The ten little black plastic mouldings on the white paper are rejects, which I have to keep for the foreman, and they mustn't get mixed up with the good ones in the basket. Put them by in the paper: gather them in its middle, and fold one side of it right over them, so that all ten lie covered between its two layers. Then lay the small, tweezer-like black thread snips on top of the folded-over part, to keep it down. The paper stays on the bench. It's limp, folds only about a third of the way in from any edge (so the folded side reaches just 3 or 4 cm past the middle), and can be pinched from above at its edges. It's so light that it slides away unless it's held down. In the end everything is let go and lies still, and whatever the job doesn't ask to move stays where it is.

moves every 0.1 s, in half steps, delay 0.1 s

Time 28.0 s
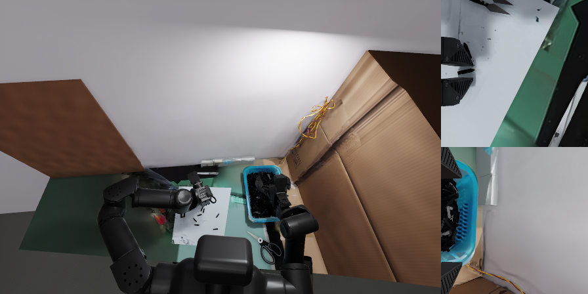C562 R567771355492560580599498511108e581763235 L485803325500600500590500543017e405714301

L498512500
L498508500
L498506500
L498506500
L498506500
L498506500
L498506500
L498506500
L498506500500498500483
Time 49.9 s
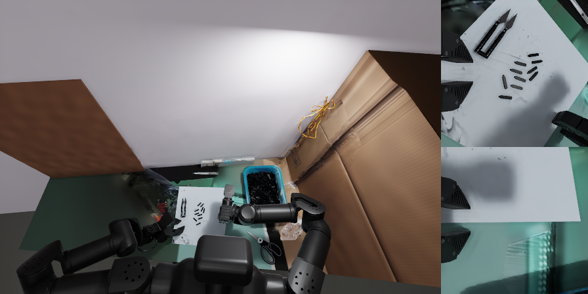C562 R514804302500600500599500483032e595724290 L456800295540587530559501420028e369697238

R498500500500500500467
R500500500500500500467
R500500500500500500477
R500500500500500500492e495468520
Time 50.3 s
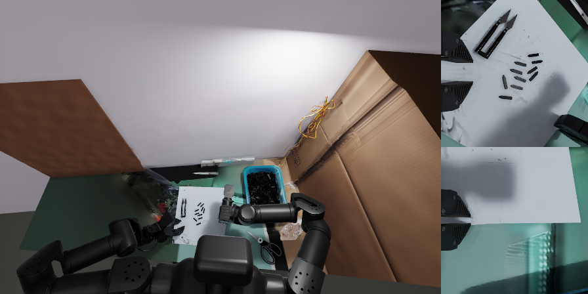C562 R513804302500600500599500483009e595723291 L456800295540587530559501420028e369697238

R500488500500500500492e496456524
R504472504502498498492
R498466500498500500492 L500504500
R494464500 L500510500
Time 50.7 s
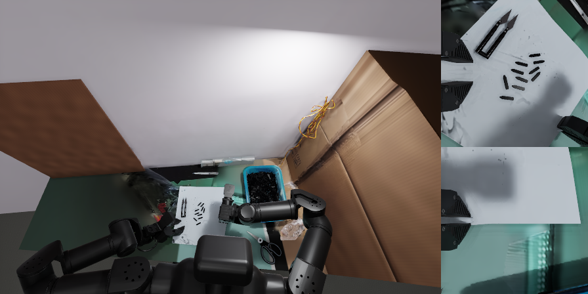C562 R514801302501600500599499484009e594718294 L456800295540586530559501420028e369697238

R488458505e492452525 L498514498
R482454505498502502492e486442529 L496512498
R475448512498502502492 L498510498
R469450512 L498510500
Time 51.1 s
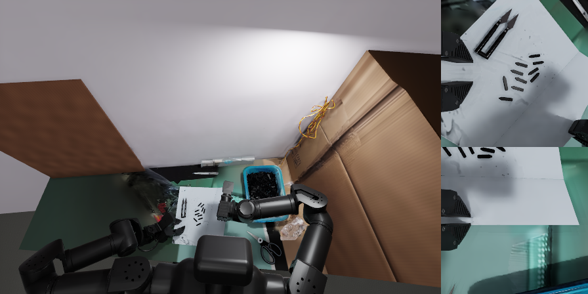C562 R511793302500600497598500483009e592711298 L456802295540586530559501420028e369697240

R457454513498504500492 L498506498
R451458513e454466527 L496504498
R443466514498504502492e448468528
R443470518
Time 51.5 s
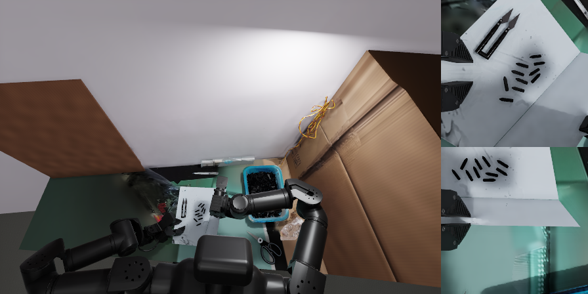C562 R502784304500600495598500481009e585707302 L456803295540586530559501419028e369698240

R439482518500506502492
R437490516500506500492
R437502514500506500492
R437512512
